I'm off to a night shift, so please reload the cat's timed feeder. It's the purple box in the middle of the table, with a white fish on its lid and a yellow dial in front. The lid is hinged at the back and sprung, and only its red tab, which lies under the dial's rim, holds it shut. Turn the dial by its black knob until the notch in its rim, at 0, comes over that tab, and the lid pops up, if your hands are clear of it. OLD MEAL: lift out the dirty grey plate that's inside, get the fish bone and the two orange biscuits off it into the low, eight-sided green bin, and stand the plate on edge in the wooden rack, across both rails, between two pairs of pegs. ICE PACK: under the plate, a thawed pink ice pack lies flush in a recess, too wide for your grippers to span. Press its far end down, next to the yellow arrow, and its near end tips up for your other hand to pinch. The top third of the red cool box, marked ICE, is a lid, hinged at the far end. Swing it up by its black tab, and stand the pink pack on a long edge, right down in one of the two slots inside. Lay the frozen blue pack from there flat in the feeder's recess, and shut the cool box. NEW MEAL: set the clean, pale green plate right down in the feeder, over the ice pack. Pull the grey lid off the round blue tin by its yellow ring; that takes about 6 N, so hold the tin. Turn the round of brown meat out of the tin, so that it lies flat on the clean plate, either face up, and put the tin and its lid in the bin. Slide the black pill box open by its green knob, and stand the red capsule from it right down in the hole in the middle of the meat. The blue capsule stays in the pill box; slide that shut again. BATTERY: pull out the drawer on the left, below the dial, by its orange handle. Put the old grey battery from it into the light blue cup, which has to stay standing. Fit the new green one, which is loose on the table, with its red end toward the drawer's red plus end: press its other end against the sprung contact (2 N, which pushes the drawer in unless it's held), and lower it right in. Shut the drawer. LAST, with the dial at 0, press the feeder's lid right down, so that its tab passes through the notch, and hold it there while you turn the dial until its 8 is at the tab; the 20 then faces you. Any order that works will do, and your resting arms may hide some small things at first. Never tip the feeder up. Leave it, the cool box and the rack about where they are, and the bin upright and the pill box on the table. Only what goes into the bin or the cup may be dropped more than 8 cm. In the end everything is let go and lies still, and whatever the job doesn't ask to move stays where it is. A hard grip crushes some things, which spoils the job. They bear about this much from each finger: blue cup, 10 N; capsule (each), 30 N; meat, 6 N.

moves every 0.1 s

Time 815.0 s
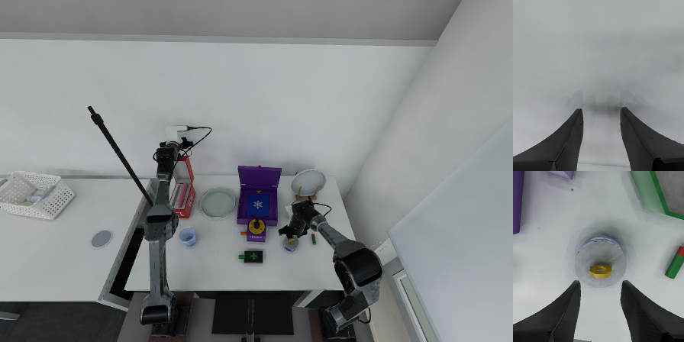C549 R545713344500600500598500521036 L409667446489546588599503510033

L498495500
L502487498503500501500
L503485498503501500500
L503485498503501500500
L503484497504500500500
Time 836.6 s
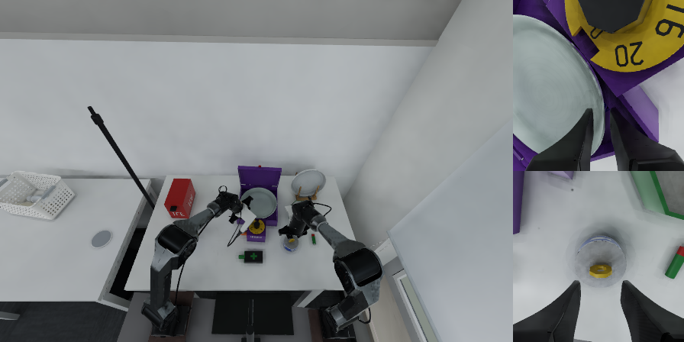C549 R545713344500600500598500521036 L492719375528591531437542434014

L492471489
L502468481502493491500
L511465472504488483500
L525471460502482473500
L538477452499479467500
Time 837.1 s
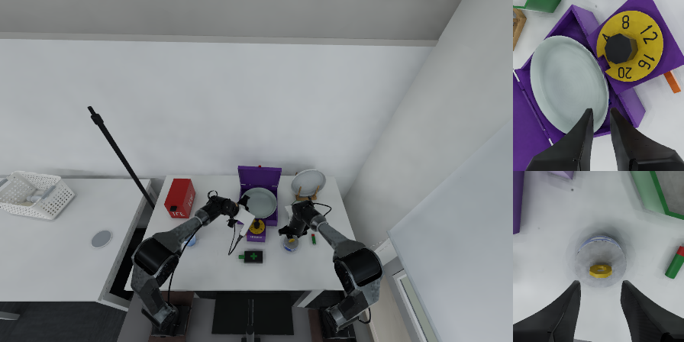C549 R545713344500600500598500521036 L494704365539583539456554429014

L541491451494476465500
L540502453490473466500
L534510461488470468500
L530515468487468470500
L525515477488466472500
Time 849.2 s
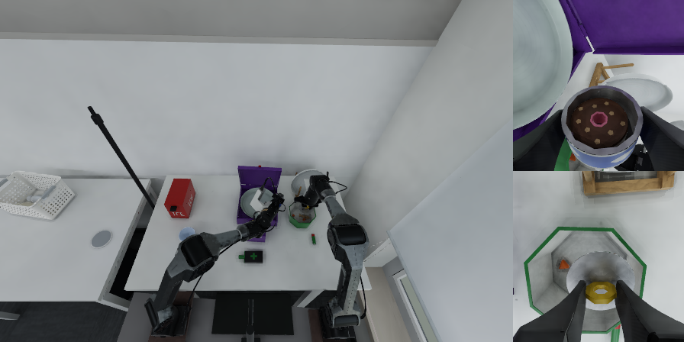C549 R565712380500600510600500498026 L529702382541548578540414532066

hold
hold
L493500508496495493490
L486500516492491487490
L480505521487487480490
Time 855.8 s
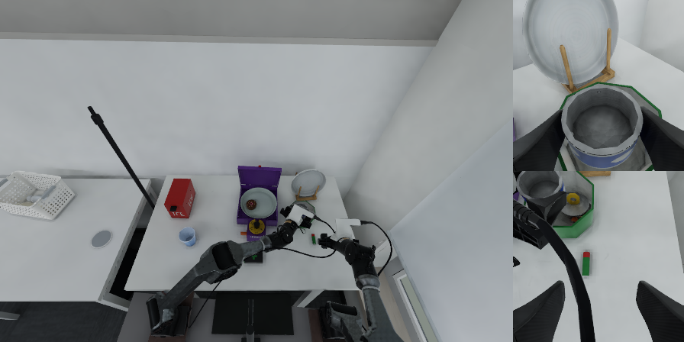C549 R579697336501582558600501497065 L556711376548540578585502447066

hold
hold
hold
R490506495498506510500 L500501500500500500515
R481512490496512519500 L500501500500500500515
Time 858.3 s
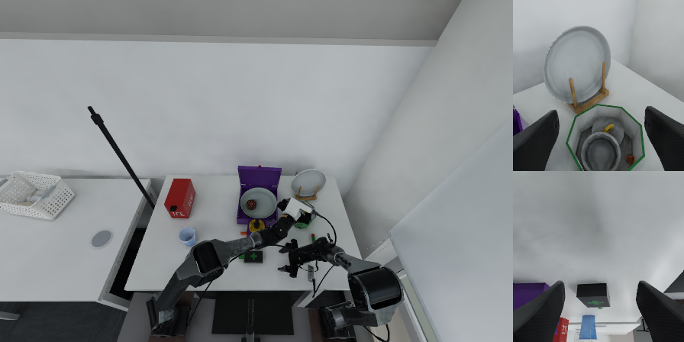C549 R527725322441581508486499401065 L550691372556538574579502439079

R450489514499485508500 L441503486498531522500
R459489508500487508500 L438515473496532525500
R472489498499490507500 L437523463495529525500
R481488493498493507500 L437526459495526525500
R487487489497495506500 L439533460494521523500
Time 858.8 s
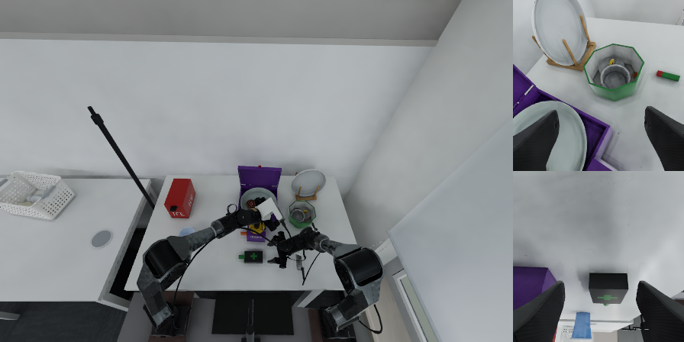C549 R518726329440580504495501400065 L522694361564561546543521412079

R488486488497495506500 L441540461492517522500
R488486488497495506500 L446548460489515521500
R488486488497495506500 L448552458486514521500
R489487488496496506500 L449554456485513520500
R492489489497497505500 L449554455484512520500
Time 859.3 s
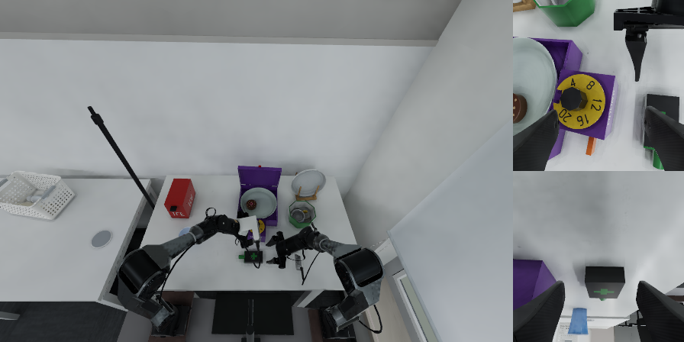C549 R517724327438578502498500400065 L498708345550583526514522403079

R494492492498498504500 L456551454482510517500
R497495495498499503500 L463548453480509515500
R498498497 L474540458481506511500
L481533463482504508500
L491524473486501504500
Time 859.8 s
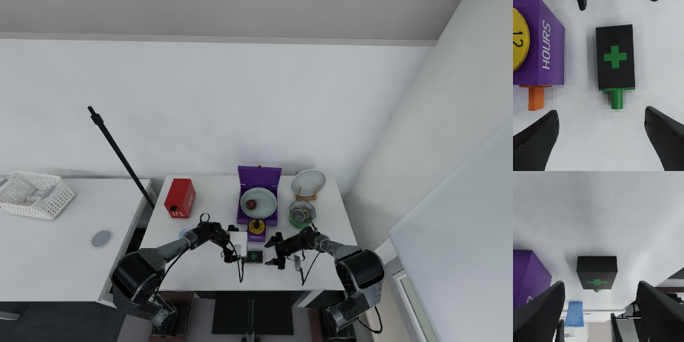C549 R515722326435576499499498400065 L484720332536593509498511401079

L497518481488499501500
L500515486490498500500
L501515487490498500500
L501515487489497500500
L501515487490497500500
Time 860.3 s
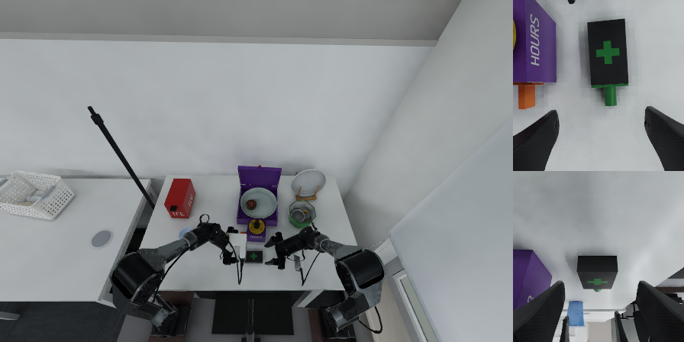C549 R515722326435576499499498400065 L484721330535593507497509400079

L501513489491497500500
L501510492493498499500
L501505495496499499500
L501502497
hold
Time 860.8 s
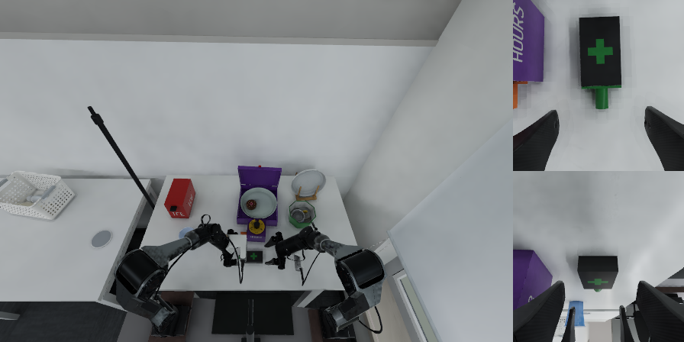C549 R515722326435576500499498400065 L484723328535593503500503400079

hold
hold
R494507501 L500500500499500500492
R486514502 L500500500500500500492
R483518502 L503508500500500500485
R483518503 L506516501500501500485
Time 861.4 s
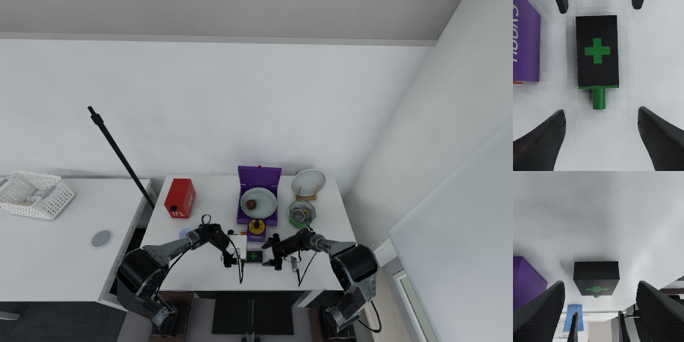C549 R512725326435576498499497400065 L484724328535594501500501400066

R485516503 L508520501500501500485
R487514503 L509520501501501500485
R491509503 L508517501501501500485
R495504502 L508515501501501500485
R497501502 L505509501501500500489
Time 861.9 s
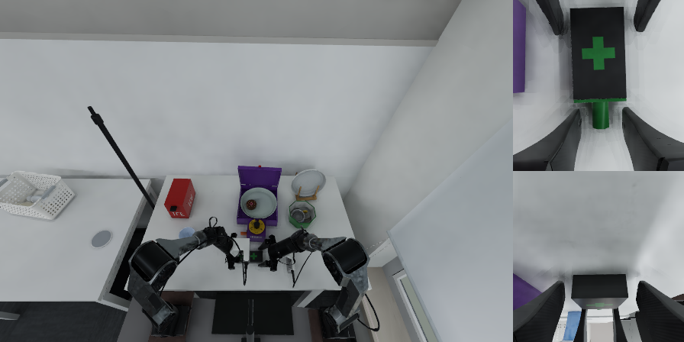C549 R508730326435576499498497400065 L487732328535594500499500400037

R498500501 L503504500502500500495
hold
hold
hold
hold
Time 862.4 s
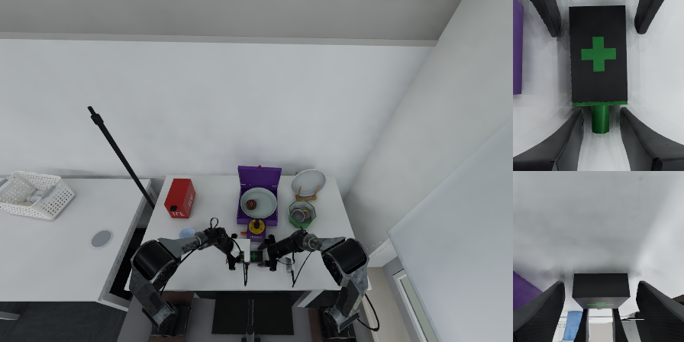C549 R508730327435576500498498400065 L487733328535594500500500400032

hold
R500500500501500500495 L501499500501501500495
R500500500501500500495 L500499500500501500495
R500500499500500500491 L500499500500501500491
R501500499500500500491 L499499501500500500491
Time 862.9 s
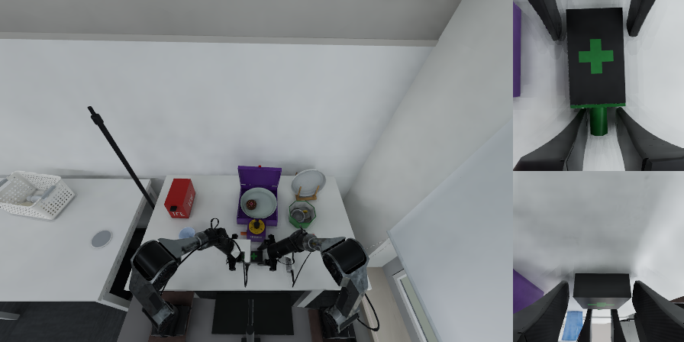C549 R508730327435576500499499400057 L487733327535594500499501400025

R501500499500500500491 L499499502501500500491
R500500499500500500491 L500499502500500500491
R500500499500500500491 L500499501500500500491
R501500499499500500491 L499499501500500500493
R501500499500500500491 L500499500500500500495
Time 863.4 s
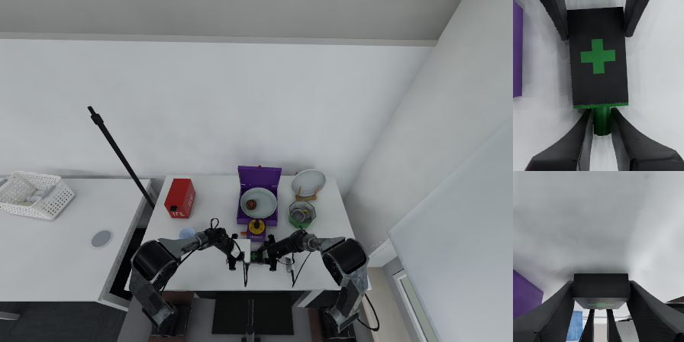C549 R508730327435576500499499400046 L487733328535594501499501400015

R501500500500501500495 L500499501500500500495
R501500500500500500495 L500499500500500500505
R501500499500500500495
R501500499500500500506
hold
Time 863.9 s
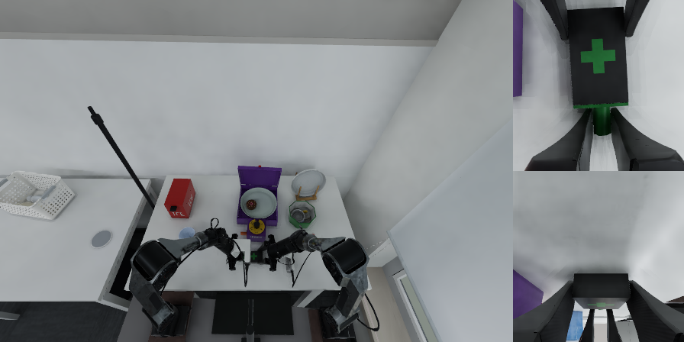C549 R508730327435576500499499400046 L487733328535594501499501400015

hold
L493500500
L485500500
L479500500
L477501500
L478501499
L478502499
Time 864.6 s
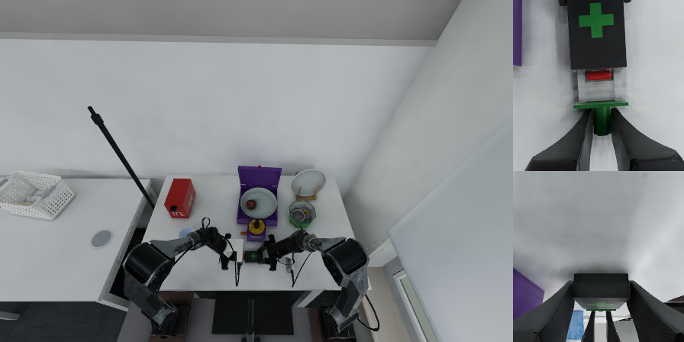C549 R508730327435576500498499400046 L479733328534594501499501400015

L478502499
L478501499
L479501499
L480501499
L487501499
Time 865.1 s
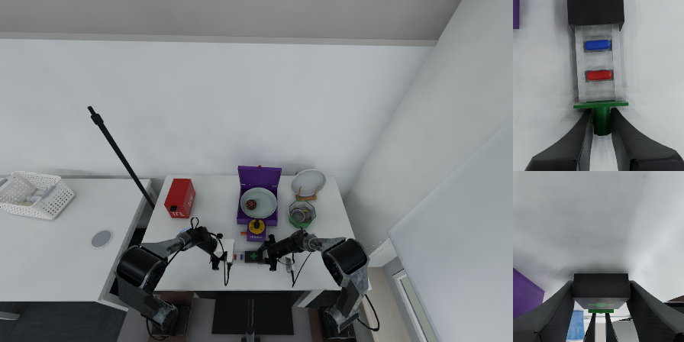C549 R508730327435576500498499400046 L471733328535594501499501400015

L494501499
L497502499
L498503499
L498503499
L498502499
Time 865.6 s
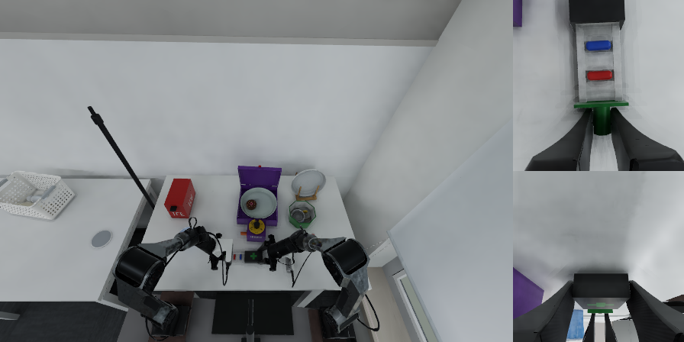C549 R508730327435576500498499400046 L470733328536593501499502400015

L498502499
L498502499
L498502499
L498502499499500501514
L499502499499500501508
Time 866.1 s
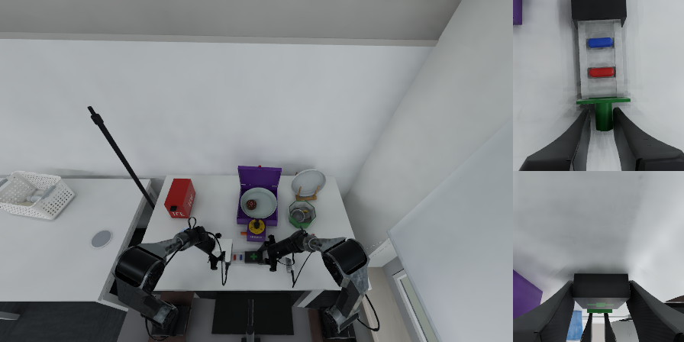C549 R508730326435576500499499400046 L469733328535594501499502400022

L500502498
R499499502 L502501498
R499499502 L503501498
R499499502 L503501498
R499499502 L502501498
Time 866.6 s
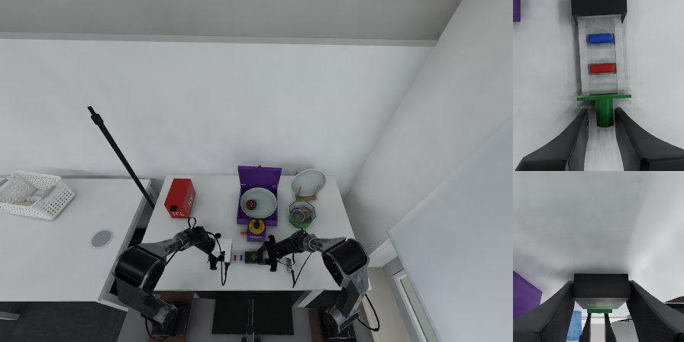C549 R508730326435576500499499400046 L469733328535594501498502400023

R499500502 L501489497498500499500
R499500501 L500478494497500499500
R499499502 L506469494504511504500
L512464497513521509500
L508475497517529515500
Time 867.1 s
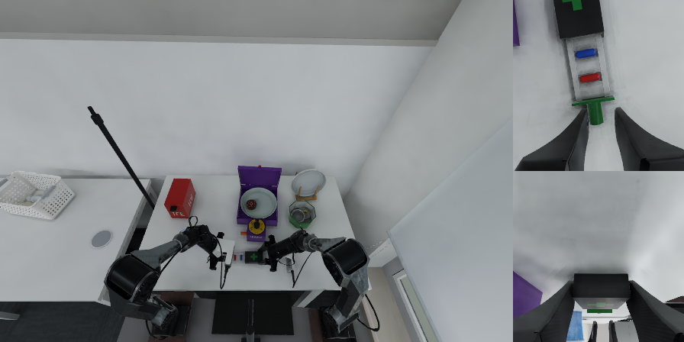C549 R508730326435576500499499400046 L471726326531595500488504401023

L500486496518531520500
L495494500519531522500
L494496505521531523500
L497494510523531522500
L500492513524532521500
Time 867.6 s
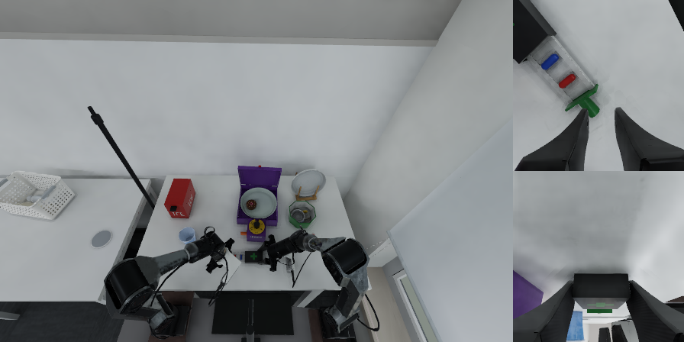C549 R508730327435576500499499400046 L470724323504599515441514420023

L505490515525532519500
L508490516526533519500
L514490514526534518500
L519490512526535517500
L523494506525535516500
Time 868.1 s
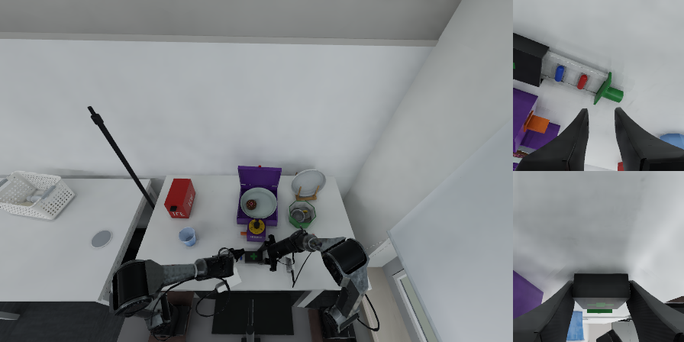C549 R508730327435576500499499400046 L475721326495587549407514466023

L525498500524535516500
L516503497520529515500
L507506496516523514500
L501502500511514509500
L499498505508508506500
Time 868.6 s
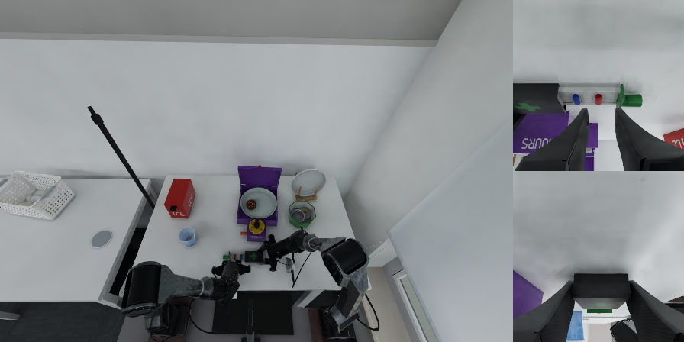C549 R508730327435576500499499400046 L480725322501577563400503499023

L499494508506504503500
L499494508506503503500
L499495507505503503500
L499495507505503503500
L498495506504502503500
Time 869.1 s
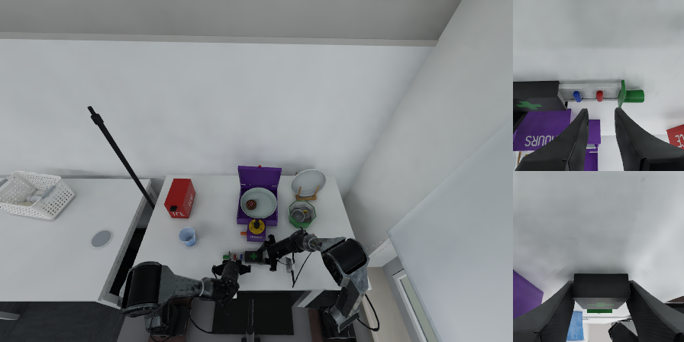C549 R508730327435576500499499400046 L481724323502575566400501502023

L498497504503501502500
L499498503
hold
hold
hold
L501507502500499500495
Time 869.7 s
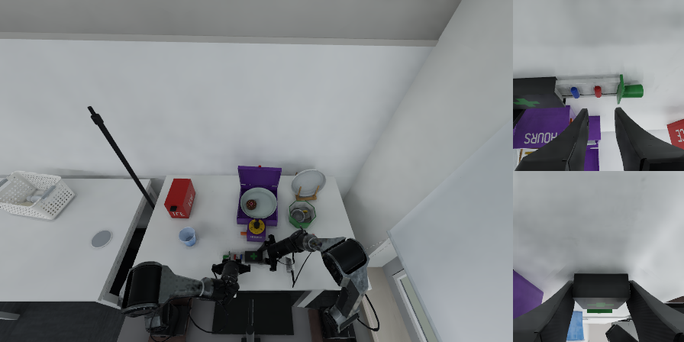C549 R508730327435576500499499400046 L480723324502574567400500503022

L502515505500498500495
L503517507500498500493
L503516509500499499495
L503509507
L502504504
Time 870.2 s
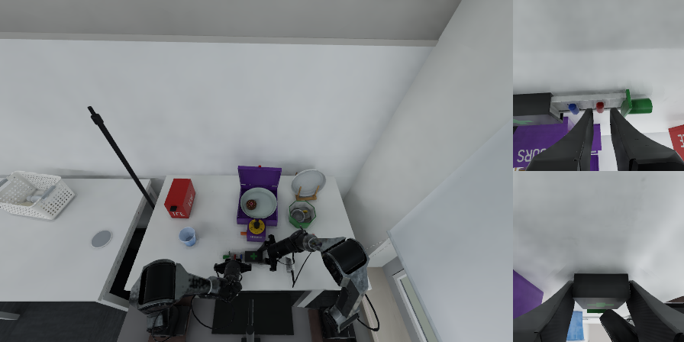C549 R508730327435576500499499400046 L481729326500573568400498502014

hold
hold
hold
hold
L500502502
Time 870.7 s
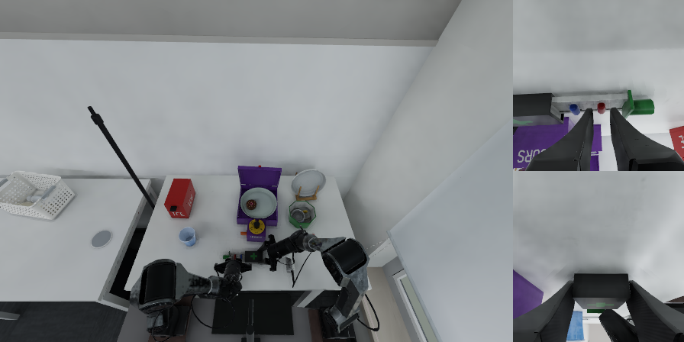C549 R508730327435576500499499400046 L481729327500573568400499501014

L499504504
L500506505
L500507506
L500505504
L500503502
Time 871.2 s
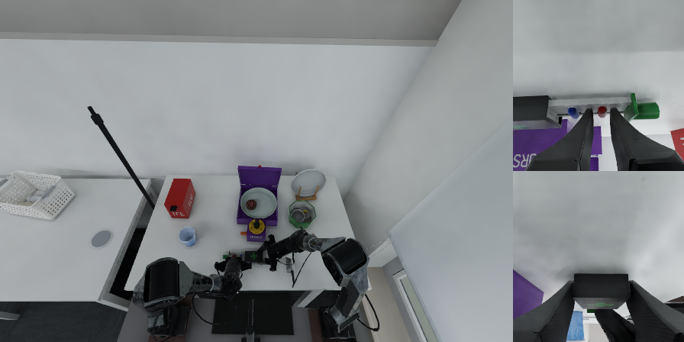C549 R508730327435576500498499400046 L481730329501573568400500501014

L500503499
L499503499
L499503499
L499503499
L499502499
L499502499
L499502499
L499497493
L499491488498499500500
L498493491
L498496496
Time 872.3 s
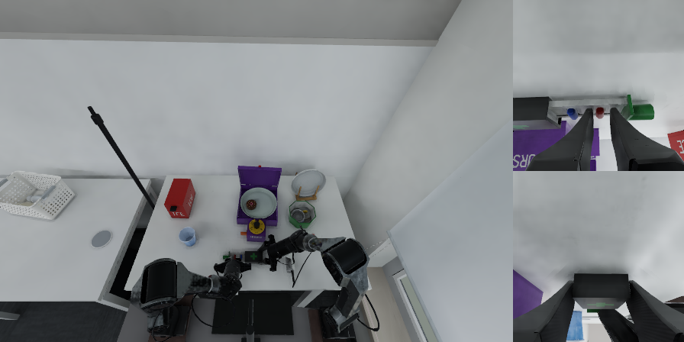C549 R508730327435576500499499400046 L480730327500575567400500500014

L500496500
L500496500
L500496500
L500496500
L500496500
L500496500
L500496500
L500497500
L500497500
L500498500
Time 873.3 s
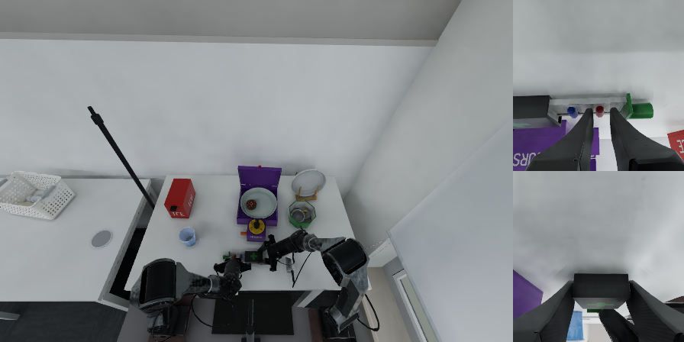C549 R508730327435576500499499400046 L480730327500575567400500500014

hold
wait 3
L501501502
L501503504
L501504505
L502506507501500500500
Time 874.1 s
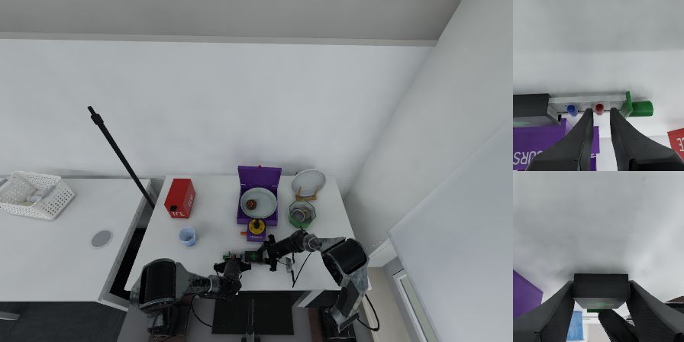C549 R508730327435576500499499400046 L480730327500574567400499500014

L502506505
L502505504
L502504502
L502504501
L502504501
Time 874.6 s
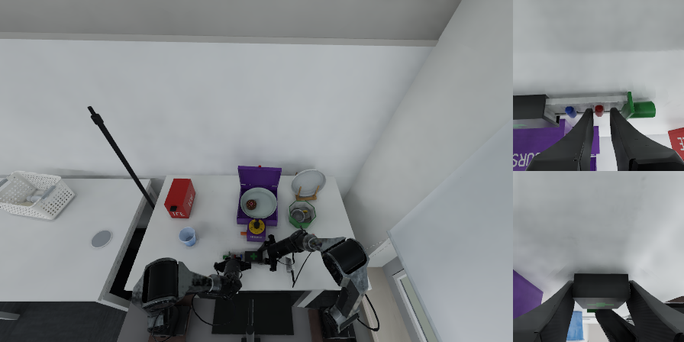C549 R508730327435576500499499400046 L480730328500573568400499500014

L502504501
L501502501
L501502501
L501502500
L501502500
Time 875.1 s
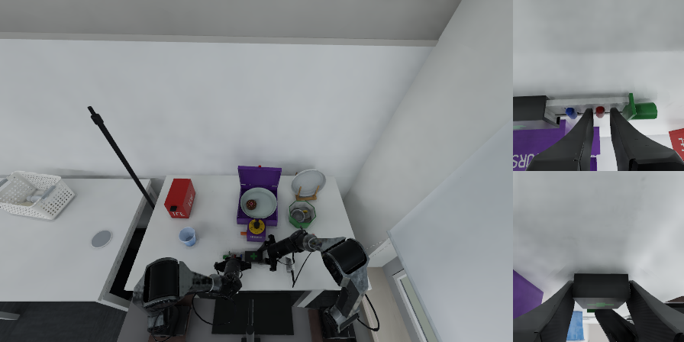C549 R508730327435576500499499400046 L481731328500573568400499500014

L501502499
L501502499
hold
L501496494
L501490488
L500493491
L500495497
L499496500
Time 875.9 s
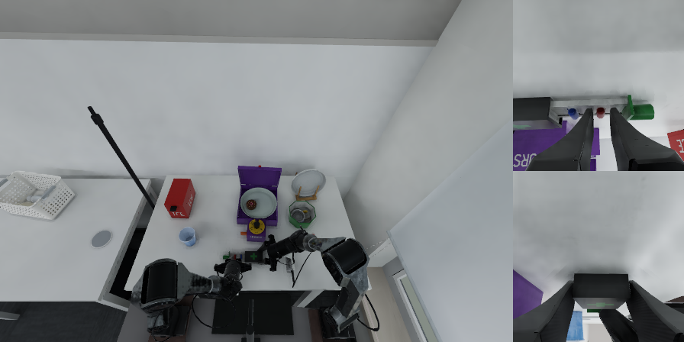C549 R508730327435576500499499400046 L481730326500574567400500500014

L499496501
L499496501
L500496500
L500496500
L499496500
L499496500
L499497501
L499497500
L499498500
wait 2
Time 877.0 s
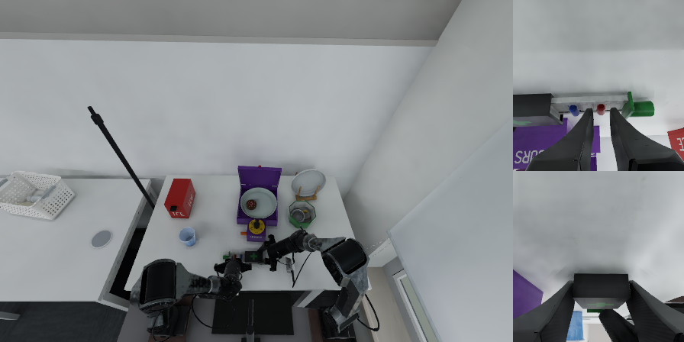C549 R508730327435576500499499400046 L481729327500574568400500500014

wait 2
L500502502
L500504504
L500505506
L500507507
L500507505
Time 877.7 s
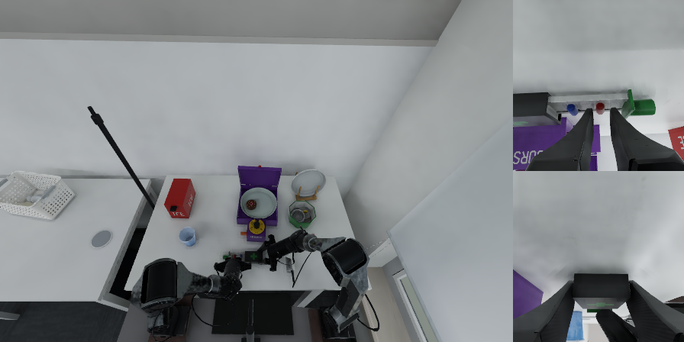C549 R508730327435576500499499400046 L481730328500573568400499500014

L501506502
L501505501
L500505501
L500505501
L500505500
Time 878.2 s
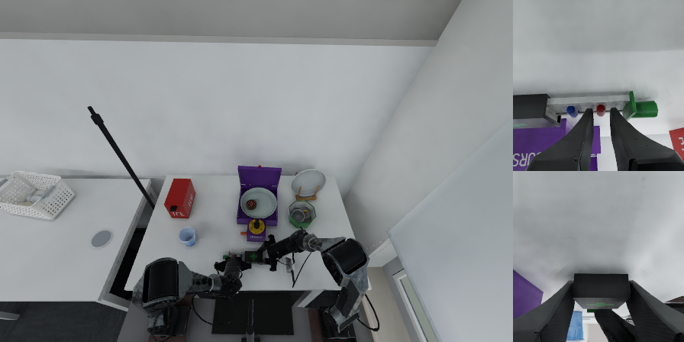C549 R508730327435576500499499400046 L481730328500573568400499501014

L500504500
hold
hold
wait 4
L500496494
L500490488
